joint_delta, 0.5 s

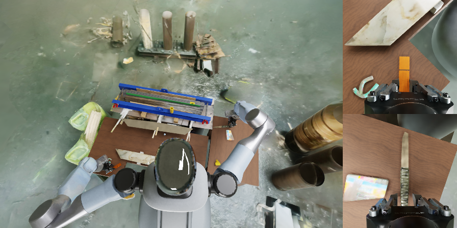R joints -141 -54 49 61 45 8 -41, 520 -432 432, 0 0 -100, 99 13 0, 30. L joints 145 -30 -75 -111 -15 15 41, 151 457 434, 15 -21 -97, -82 -58 0, 21. Camera -101 0 1794, 46 3 -88, 4 -100 -2

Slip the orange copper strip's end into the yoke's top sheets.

R501500499506501493504470 L513441390410457626553479
